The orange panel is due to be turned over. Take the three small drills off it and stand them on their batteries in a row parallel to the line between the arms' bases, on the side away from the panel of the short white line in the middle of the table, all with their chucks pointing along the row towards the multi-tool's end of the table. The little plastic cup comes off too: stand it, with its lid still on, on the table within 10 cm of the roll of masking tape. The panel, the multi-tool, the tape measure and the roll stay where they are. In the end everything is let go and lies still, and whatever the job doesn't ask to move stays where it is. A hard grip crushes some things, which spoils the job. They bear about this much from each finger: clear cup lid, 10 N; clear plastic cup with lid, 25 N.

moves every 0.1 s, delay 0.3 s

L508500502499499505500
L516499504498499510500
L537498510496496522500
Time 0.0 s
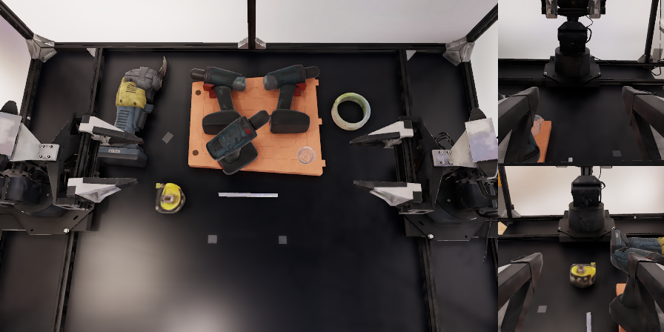C574 R538628288400498501501504600061 L455625287600498496496498400061

L553497516494494531500
L561503523492491539500
L561508526490489543500
L553514529490487545500
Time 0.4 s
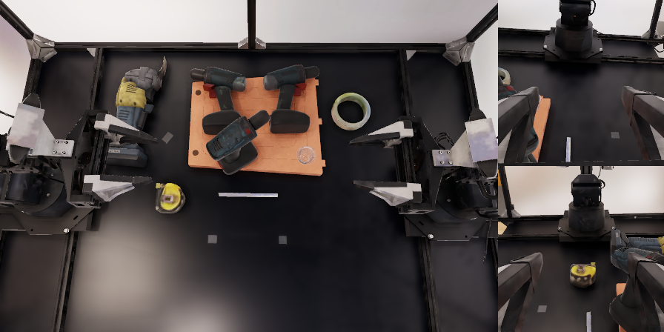C574 R538628288400498501501504600061 L465627289597523499501492400061

L545517531490487545500
L533519532490486544500
L525521533490485544500
L514520532490484542500
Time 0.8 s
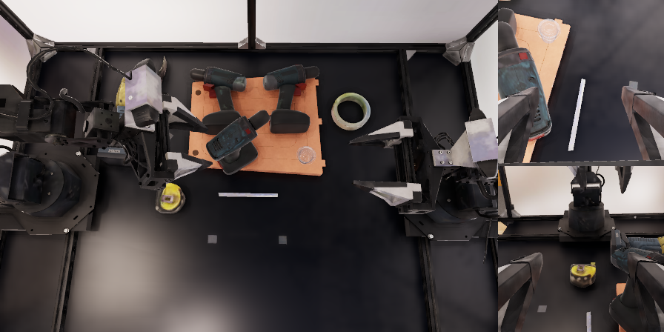C574 R538628288400499501501504600061 L484636298568573504522485404061

L506518530491484541500
L500509524494488530500
L497502517496491521500
L498493509499496509500
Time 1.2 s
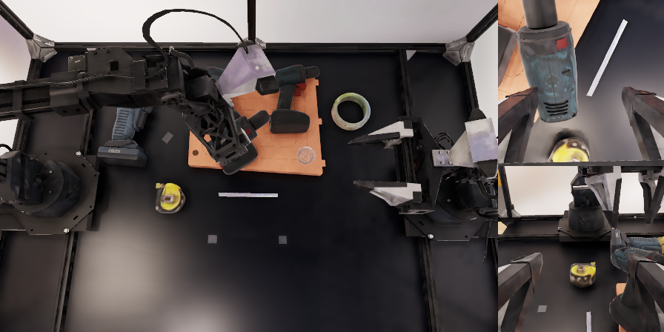C574 R538628288400499501501504600061 L491647308517599502547493412061

L499488505
L500486503
L500485503501499497500
L500485503501499496500
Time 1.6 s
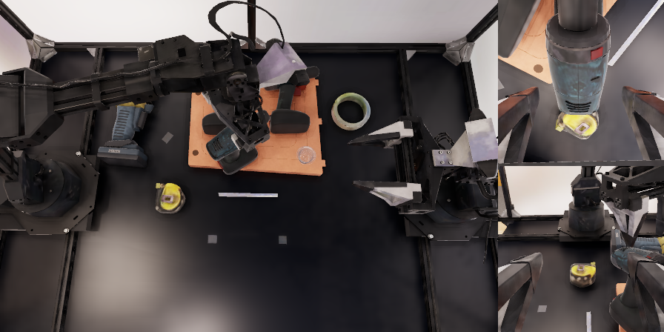C574 R538628288400499501501504600061 L490651311496600498553501415061

L500486502501499497500
L499487503501499497500
L499489502
L499491502
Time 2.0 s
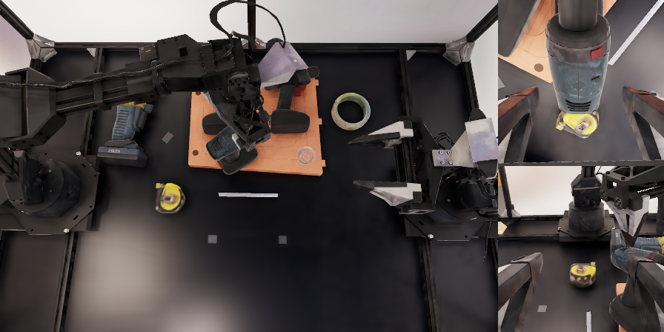C574 R538628288400499501501504600061 L490651312496600498553501415061

L499494500
L500497500
hold
hold
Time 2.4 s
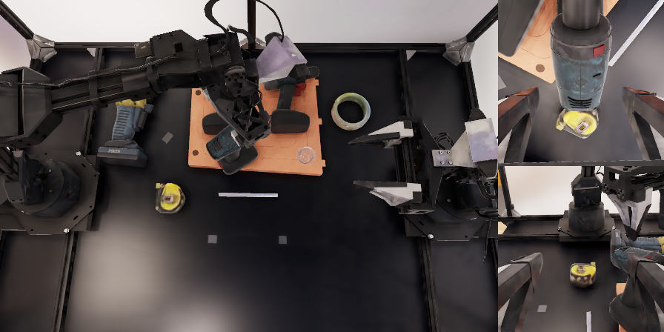C574 R538628288400499501501504600061 L490648312498600499554500416061

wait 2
L495507497
L490513494
L487527492500501500500
L487539490
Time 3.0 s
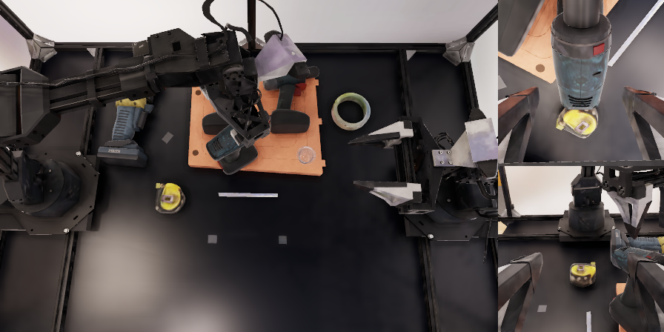C574 R538628288400499501501504600061 L490648312499600499554500416061

L492543491
L495543493
L498537494
L497532494499502502500
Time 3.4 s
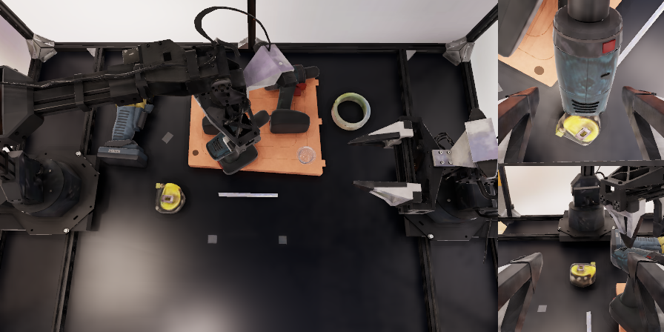C574 R538628288400499501501504600061 L486657311500600499555499416061

L497523494499502503500
L497516495500502503500
L497513494499502503500
L497513496499502504500
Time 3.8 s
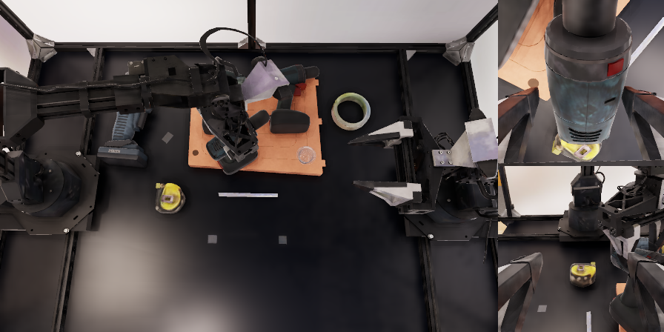C574 R538628288400499501501504600061 L486665311502600499554498416061

L499513496499501504500
L502512496499502503500
L502509497500501502460
L502507497500501502460
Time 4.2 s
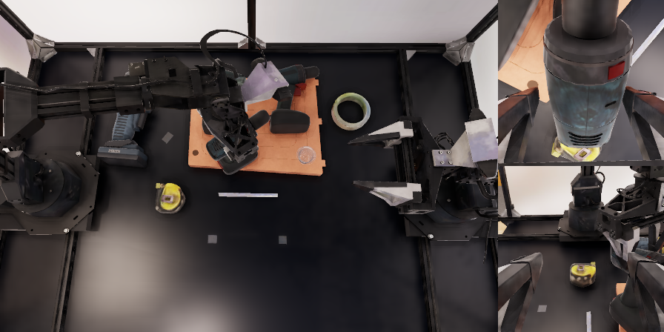C574 R538628288400499501501504600061 L486666311501600499554499416061

L502505498500501501460
L502505497500501501460
L502505497500501501460
L502499498
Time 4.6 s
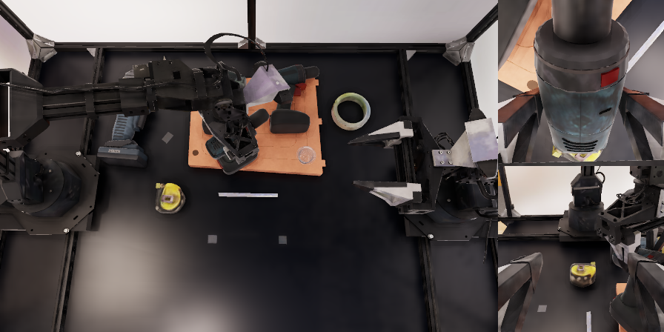C574 R538628288400499501501504600061 L486667311500600499554499416052

L502492498
L501478498
L501464498
L502464498
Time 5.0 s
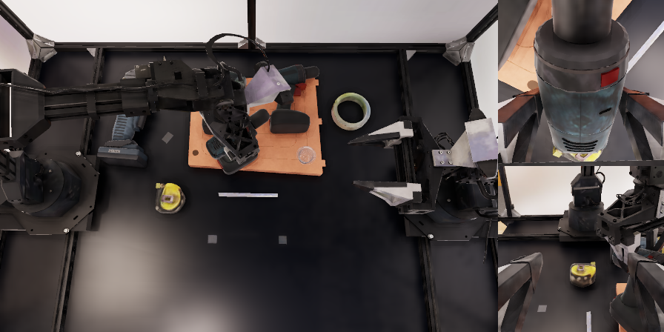C574 R538628288400499501501504600061 L487666311499600499554500416052

L501469498
L501481498
L501487498
L501491497
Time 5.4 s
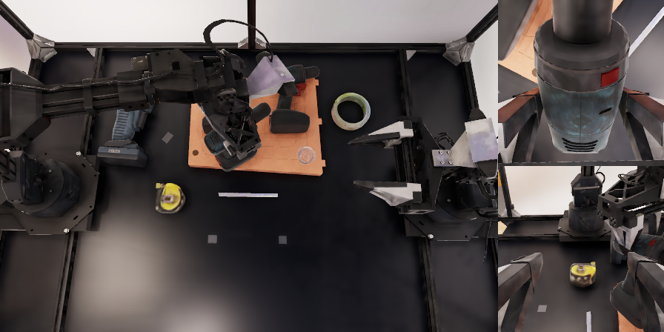C574 R538628288400499501501504600061 L487657311497600499554501416052

L501492497
L501492498
L500494498
L500494499
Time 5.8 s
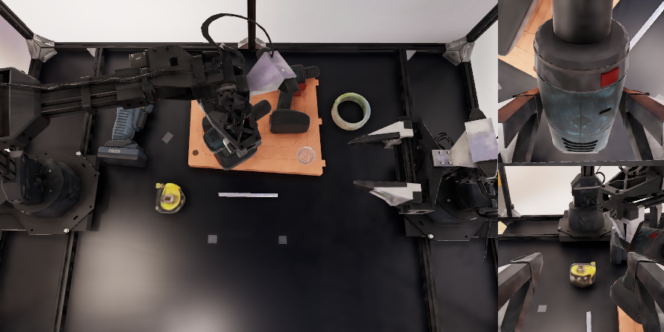C574 R538628288400499501501504600061 L487656311497600499554501416052

L500495499
L500497499
hold
hold
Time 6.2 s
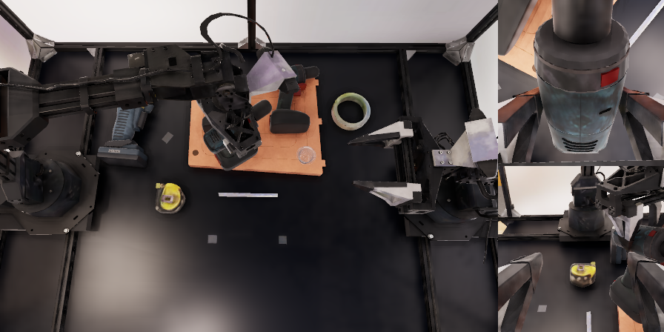C574 R538628288400499501501504600061 L487655310498600499553500415052

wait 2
L501499497500506500490
L501500494500513500490
L503500486500527500490
L504500480500538500490
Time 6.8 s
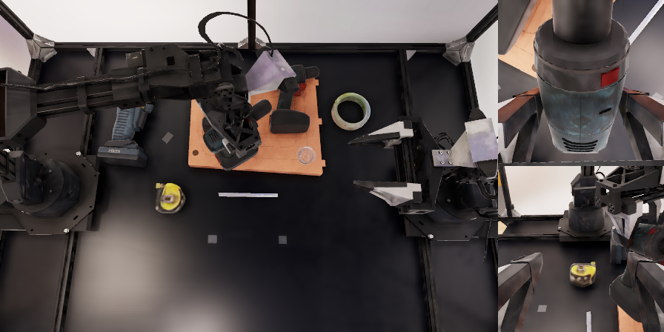C574 R538628288400499501501504600061 L487654310498600499552500414052

L505501475500544500490
L506501474500546500490
L506501474500546501490
L506500475500546501490
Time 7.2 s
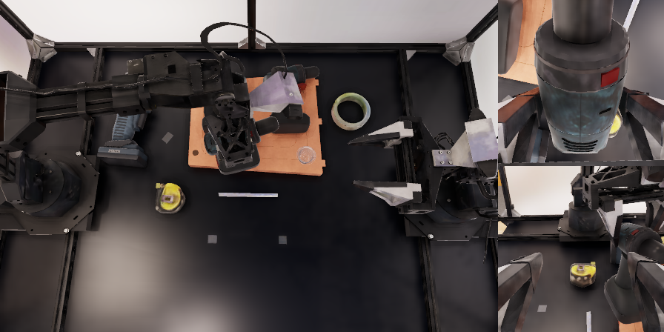C574 R538628288400499501501504600061 L488654304498600499511499401052

L506503475500546501490
L506505475500546501490
L507507475500547502490
L507509475500547502490
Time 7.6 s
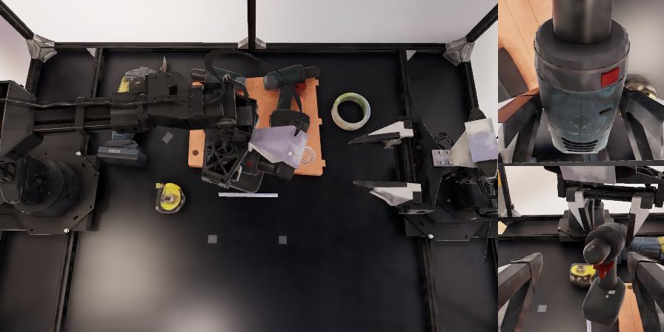C574 R538628288400499501501504600061 L491652295500600500452500412052

L507510475500547502490
L507510474500546502490
L506509475501546503490
L506509475501546503490
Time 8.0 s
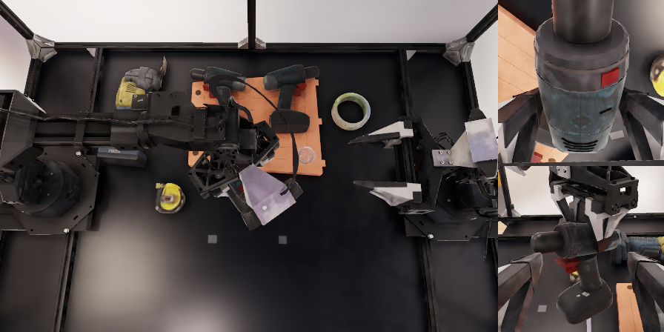C574 R538628288400499501501504600061 L493652286501600500410501456052

L506510474500546503490
L506511474500546503490
L506510474500547503490
L506510475501547503490
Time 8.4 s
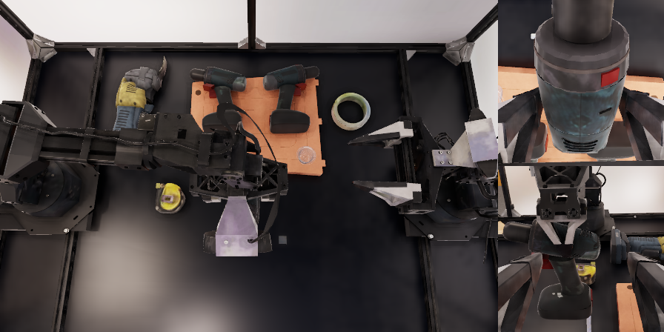C574 R538628288400499501501504600061 L495652277501600501401501515052

L506510474500546503490
L506510473500546503490
L506510474501546503490
L505511474501546503490
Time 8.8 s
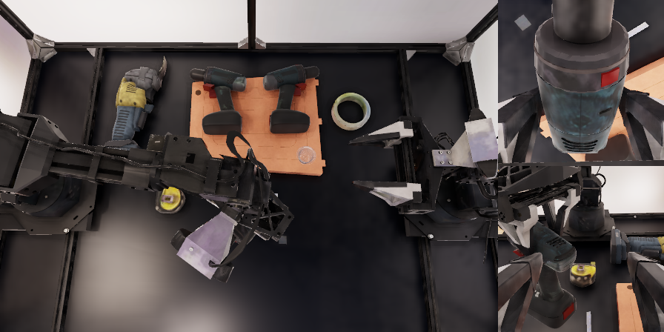C574 R538628288400499501501504600061 L497652267502600501428501569052

L504520476501542503490
L504527479501538503490
L503541487500524503490
L501551493500512503490
